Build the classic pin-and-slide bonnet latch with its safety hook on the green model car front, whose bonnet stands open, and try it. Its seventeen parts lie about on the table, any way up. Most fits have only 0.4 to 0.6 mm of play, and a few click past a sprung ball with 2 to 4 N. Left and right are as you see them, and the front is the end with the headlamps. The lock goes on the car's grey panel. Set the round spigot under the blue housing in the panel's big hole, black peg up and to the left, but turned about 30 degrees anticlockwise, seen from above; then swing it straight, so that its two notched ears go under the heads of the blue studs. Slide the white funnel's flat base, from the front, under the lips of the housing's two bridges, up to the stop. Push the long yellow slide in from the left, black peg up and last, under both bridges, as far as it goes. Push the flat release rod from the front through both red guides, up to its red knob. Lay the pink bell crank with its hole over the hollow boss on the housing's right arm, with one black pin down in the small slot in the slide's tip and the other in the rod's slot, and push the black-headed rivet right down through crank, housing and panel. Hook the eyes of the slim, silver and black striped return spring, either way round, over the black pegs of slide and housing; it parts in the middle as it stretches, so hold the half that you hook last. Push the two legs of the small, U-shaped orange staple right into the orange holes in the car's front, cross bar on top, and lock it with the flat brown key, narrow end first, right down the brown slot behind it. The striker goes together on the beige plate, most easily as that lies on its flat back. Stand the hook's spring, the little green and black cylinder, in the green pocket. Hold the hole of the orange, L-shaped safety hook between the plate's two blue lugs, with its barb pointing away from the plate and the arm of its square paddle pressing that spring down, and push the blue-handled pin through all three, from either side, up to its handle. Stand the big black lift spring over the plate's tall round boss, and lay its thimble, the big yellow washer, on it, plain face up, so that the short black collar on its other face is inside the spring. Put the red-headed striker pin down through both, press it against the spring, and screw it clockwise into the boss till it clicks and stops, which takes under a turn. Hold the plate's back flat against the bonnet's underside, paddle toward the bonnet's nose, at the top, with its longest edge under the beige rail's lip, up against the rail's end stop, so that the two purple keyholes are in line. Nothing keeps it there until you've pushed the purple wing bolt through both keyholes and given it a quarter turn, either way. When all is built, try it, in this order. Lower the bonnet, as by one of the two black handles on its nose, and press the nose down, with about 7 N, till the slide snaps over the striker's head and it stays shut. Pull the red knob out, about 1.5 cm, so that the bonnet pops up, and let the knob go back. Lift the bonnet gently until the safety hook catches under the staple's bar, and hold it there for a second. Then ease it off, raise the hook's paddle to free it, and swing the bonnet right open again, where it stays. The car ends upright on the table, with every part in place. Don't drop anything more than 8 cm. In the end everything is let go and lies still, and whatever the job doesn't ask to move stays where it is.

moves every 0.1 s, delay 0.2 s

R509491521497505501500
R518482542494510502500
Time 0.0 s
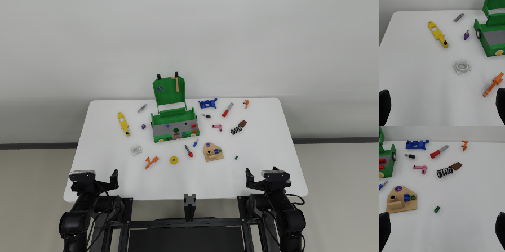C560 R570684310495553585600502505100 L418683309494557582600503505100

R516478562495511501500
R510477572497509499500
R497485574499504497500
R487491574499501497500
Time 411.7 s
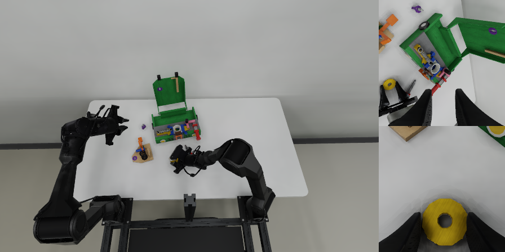C560 R481743342441575530548502588041 L438667354533577555524437574019

R499500499500499500460
hold
hold
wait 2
R500495500
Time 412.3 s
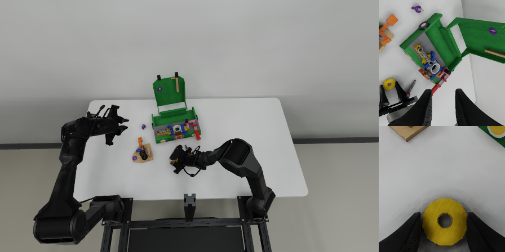C560 R480743342441575530548502588041 L438667354533577555524437574019

R500490500
R500482500
R500475501
R494466509503501500490
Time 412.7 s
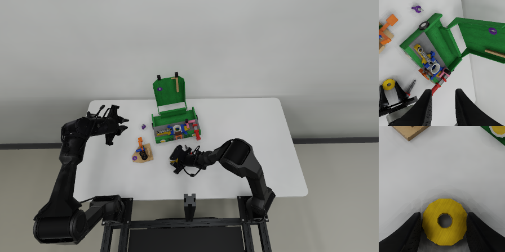C560 R480743341442576529547502588041 L438667354533577555524437574019

R488460516505502499490
R474462526506501496490
R462467532507500494490
R461475527505499494490
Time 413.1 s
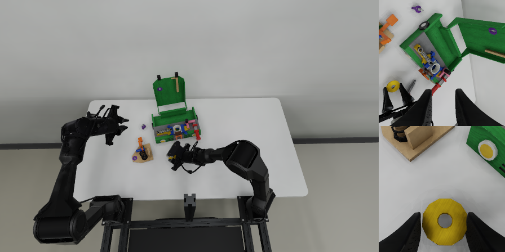C560 R477734344443576532548499588041 L438667354533577555524437574019

R469486513501496495490
R464488504498493495490
R454484494495488498490
R446479486493485501490
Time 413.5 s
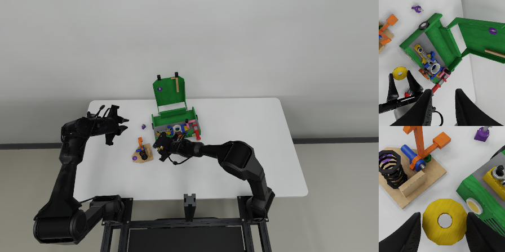C560 R464725353445576535545491589041 L438667354533577555524437574019

R450483479493482503490
R456490476493483505490
R474505482495488503490
R488515489497494502490
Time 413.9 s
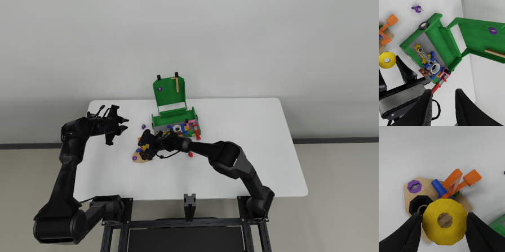C560 R447720349440577522530497595041 L438667354533577555524437574019

R496512495
R499505499
hold
R501498501
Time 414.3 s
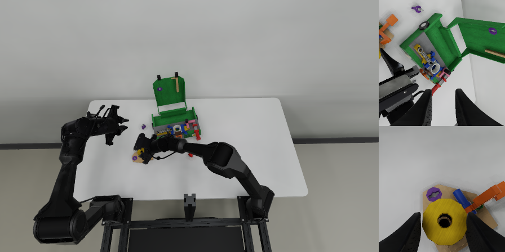C560 R442724345437577514522501597041 L438667354533577555524437574019

R501498500
hold
hold
R501498500
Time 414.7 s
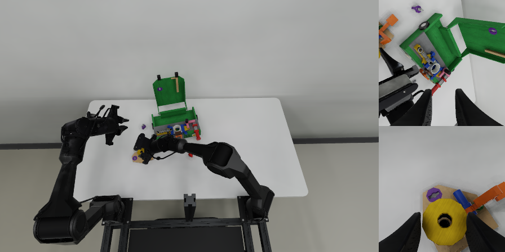C560 R442724345437576514522501597041 L438667354533577555524437574019

R500497501
R500497501
R499497500
R499497500
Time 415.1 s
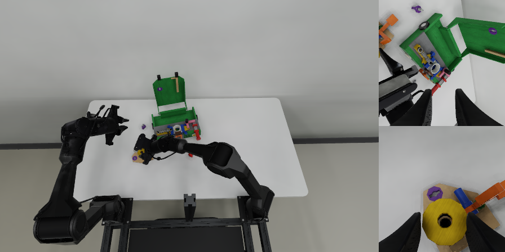C560 R442725345437576514523501597041 L438667354533577555524437574019

R500497501
R500498501
hold
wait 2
R500501500496500499490
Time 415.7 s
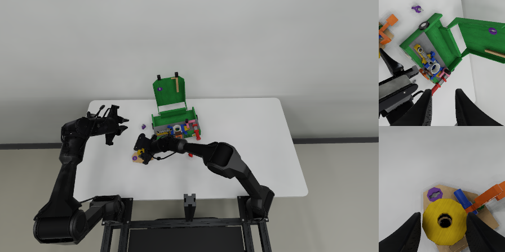C560 R442724345437576514523501597041 L438667354533577555524437574019

R500503500493500498490
R501504501490499497490
R501508501488500496490
R503512501487500496490
R503513500486500496490
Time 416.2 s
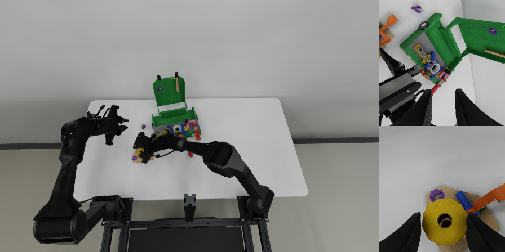C560 R441723345437577509522506597041 L438667354533577555524437574019

R502510499490500497490
R502508499494500497490
R501506499497500498490
R501506499
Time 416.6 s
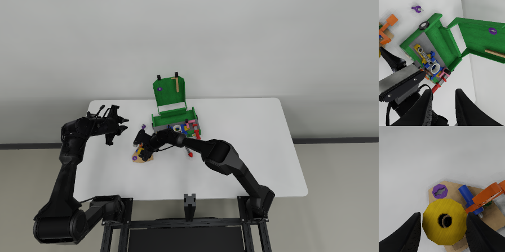C560 R442725345439579501522516596041 L438667354533577555524437574019

R501506500
R501506500
R501505500
R501503500
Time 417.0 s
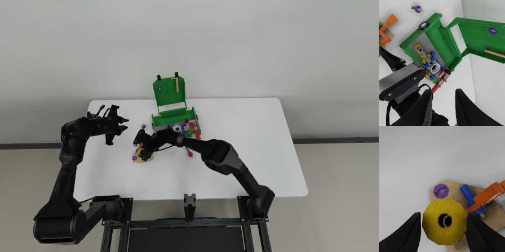C560 R442725345440580500522517596041 L438667354533577555524437574019

R501502501
hold
hold
hold
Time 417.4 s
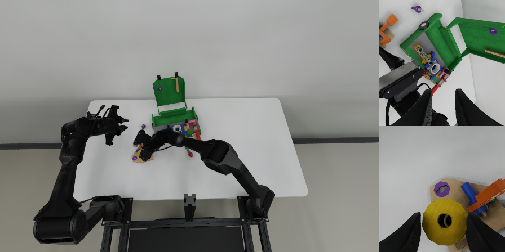C560 R442726345440580499522518596041 L438667354533577555524437574019

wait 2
R500501500
R500502500
R500503500
R500504501
R500503502
R499503503
R499501502505500502490
R498500500509500504490
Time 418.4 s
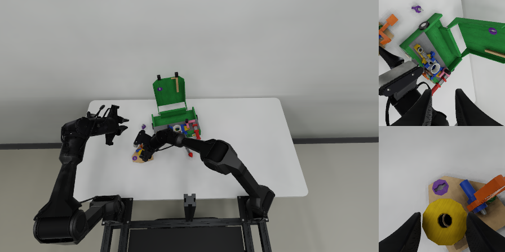C560 R442728345441581499523518596041 L438667354533577555524437574019

R498501499512500505490
R498501496512500505490
R499501496511500504490
R500502496509500503490
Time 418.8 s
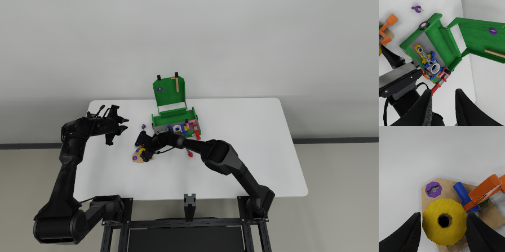C560 R442729347438578506523510597041 L438667354533577555524437574019

R500501497506500502490
R500501497503500501490
R501501497
R501501497
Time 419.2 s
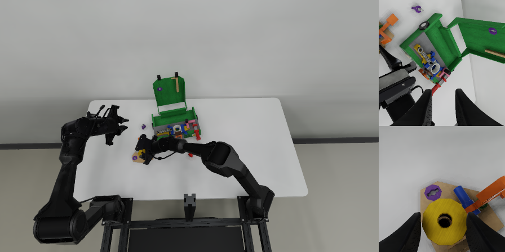C560 R441729346436576513522502598041 L438667354533577555524437574019

R501501497
R501501497
R501501497
R501501498
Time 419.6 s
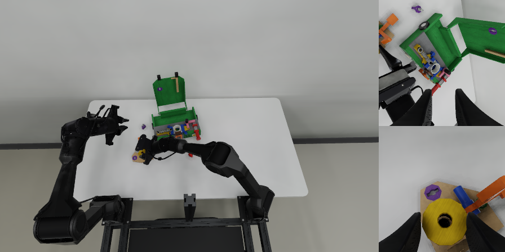C560 R442729346436575513522502598041 L438667354533577555524437574019

hold
hold
hold
R500501499500500500514
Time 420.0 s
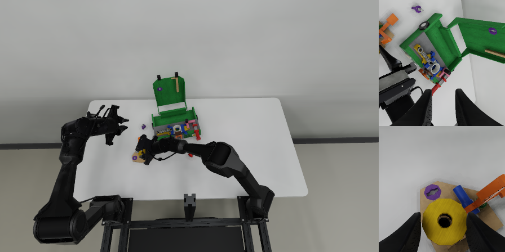C560 R442729346435575514522501597041 L438667354533577555524437574019

R500501499500500500509
R500500499500500500506
R499498500
R498497501
R498497501
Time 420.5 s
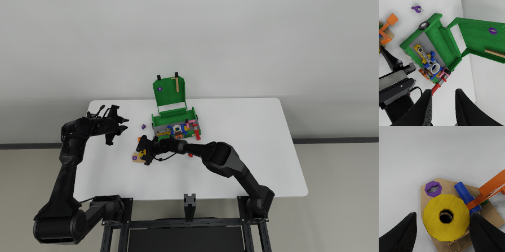C560 R442730346436576513522501597049 L438667354533577555524437574019

R501494500
R505490499
R510485498
R513481498
R520476496499503502500
R526473495498506503500
R533479499496515506500
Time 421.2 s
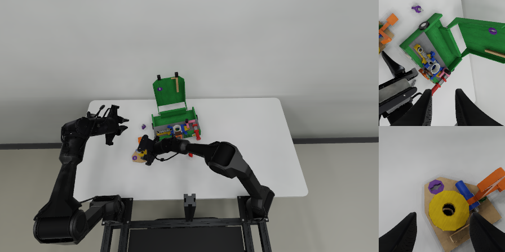C560 R445725344436575513522502598049 L438667354533577555524437574019

R537487504495523508500
R547498508495529506500
R555504510495532503500
R562509510496532500494
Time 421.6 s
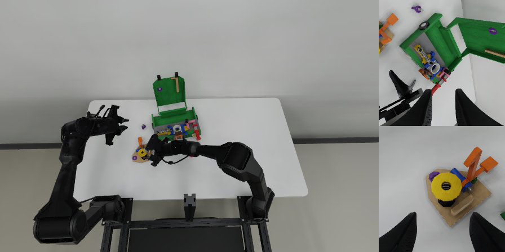C560 R456719342434573520538508592049 L438667354533577555524437574019

R565511508496531497494
R567513504496529495495
R568515502497527492500
R568515498497524490500
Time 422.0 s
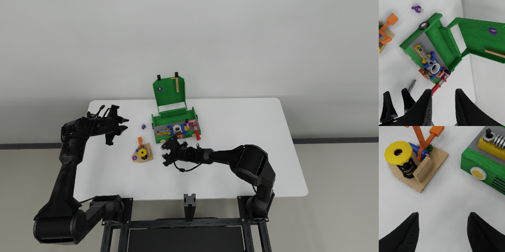C560 R476722344445575538567511573045 L438667354533577555524437574019

R567516495497522489500
R552519497498517491500
R538522500498512493500
R520514501499507497500
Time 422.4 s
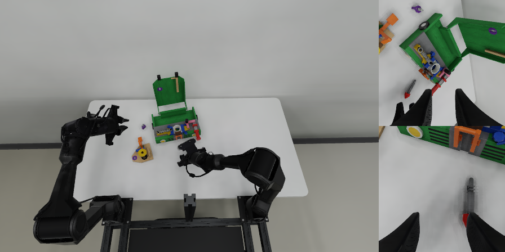C560 R498728343466581548586505552044 L438667354533577555524437574019

R510509502500503498500
R505506502
R504505501
R503505501
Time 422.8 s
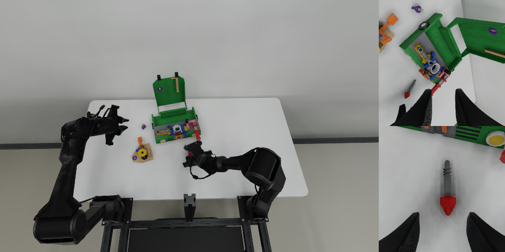C560 R504731343473582550590503544044 L438667354533577555524437574019

R503505501
R503504501
R503503501
R502501500
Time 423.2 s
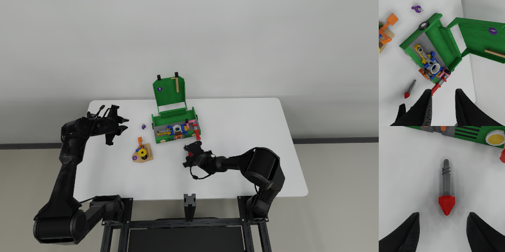C560 R505732343473582550590502545044 L438667354533577555524437574019

hold
hold
hold
R498506504499500501500
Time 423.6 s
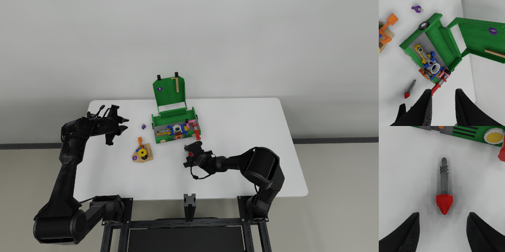C560 R505732343474583550590501544044 L438667354533577555524437574019

R496513508
R493516511
R490514510499499503500
R488509509499499504500
R489507507499499504500
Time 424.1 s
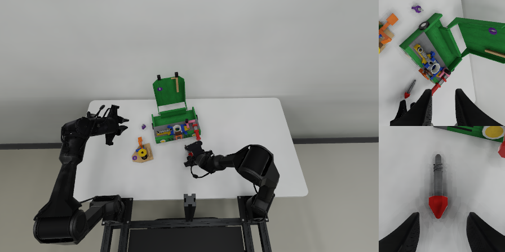C560 R506737345476583550590500544044 L438667354533577555524437574019

R490505506
R491504506
R491504506
R491505506
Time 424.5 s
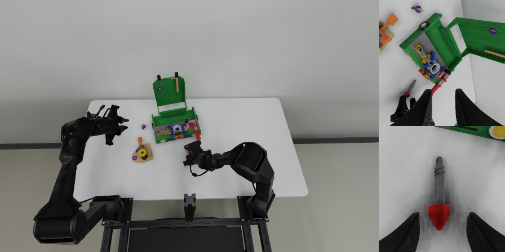C560 R505740348474583549590502544044 L438667354533577555524437574019

R491505505
R493502504
R494499503
R494497503
